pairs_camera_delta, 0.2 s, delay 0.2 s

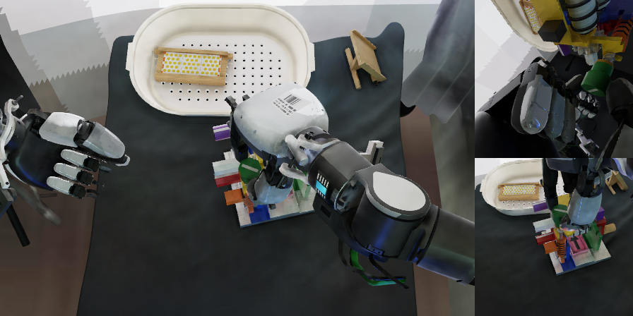R 15 16 699, -46 47 75, 39 87 -30, 26, tips 15 100 80, 16 47 85, 20 76 14, 36 76 4, 53 77 -6. L -153 -3 709, 93 -34 12, 4 44 90, 19, tips 43 -93 60, 38 -47 63, 22 -65 6, 36 -66 -10, 51 -64 -22. Camera 843, -2 -37 -93

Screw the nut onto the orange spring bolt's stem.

R: position x=-2 y=+5 z=+3 rotation rx=-0.1 ry=+0.1 rz=-0.6 grip=-26 thumb thumb_x=+0 thumb_y=+0 thumb_z=+0 | L: position x=+2 y=+0 z=+1 rotation rx=-0.2 ry=+0.1 rz=+0.4 grip=-1 thumb thumb_x=+0 thumb_y=+0 thumb_z=+0 index index_x=+0 index_y=+0 index_z=+0
